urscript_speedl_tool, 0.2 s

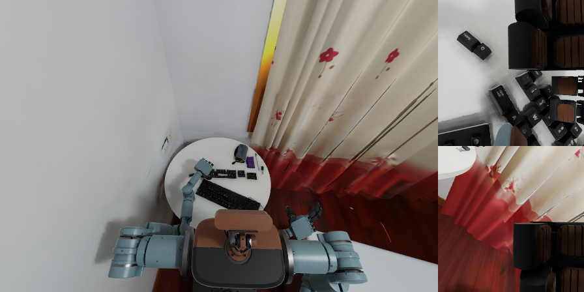R 487 1034 367, 1 62 78, -100 2 -1, 144, tips -79 -43 124, -125 -204 92, -100 -217 87, -14 -82 62, 6 -92 53. L -79 1139 679, -29 96 0, 11 4 99, 43, tips -73 76 106, -77 127 113, -55 141 112, -12 82 61, 8 92 54. Camera 1176, 1 77 64, 100 -1 0

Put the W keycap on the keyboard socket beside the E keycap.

speedl(in_tool([0.000, 0.000, 0.000, 0.00, 0.00, 0.00]), a=5) # right
rq_move(2) # right
set_thumb([0.000, 0.000, 0.000]) # right
set_index([0.000, 0.000, 0.000]) # right
set_middle([0.000, 0.000, 0.000]) # right
set_ring([0.000, 0.000, 0.000]) # right
set_little([0.000, 0.000, 0.000]) # right
speedl(in_tool([0.013, -0.014, 0.006, 0.02, -0.01, -0.01]), a=5) # left
rq_move(184) # left
set_thumb([0.000, 0.000, 0.000]) # left
set_index([0.000, 0.000, 0.000]) # left
set_middle([0.000, 0.000, 0.000]) # left
set_ring([0.000, 0.000, 0.000]) # left
set_little([0.000, 0.000, 0.000]) # left
